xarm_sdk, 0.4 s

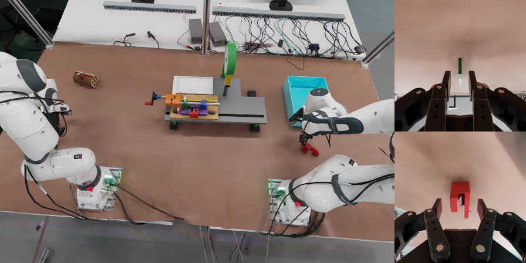R 280 -618 87, -28 -29 -92, 71 -70 0, 58. L 205 827 43, -70 8 -71, -12 -99 1, 26. Camera -163 -22 1113, 41 2 -91, 7 -100 1
right.set_servo_cartesian([279.8, -617.8, 86.5, 179.8, 23.5, 45.5])
right.set_gripper_position(565)
left.set_servo_cartesian([204.5, 827.4, 42.9, 179.5, 44.8, -7.0])
left.set_gripper_position(248)

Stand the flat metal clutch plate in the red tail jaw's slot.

right.set_servo_cartesian([274.1, -621.5, 71.8, 179.8, 23.7, 45.7])
right.set_gripper_position(563)
left.set_servo_cartesian([195.6, 828.7, 33.8, 179.3, 45.1, -6.9])
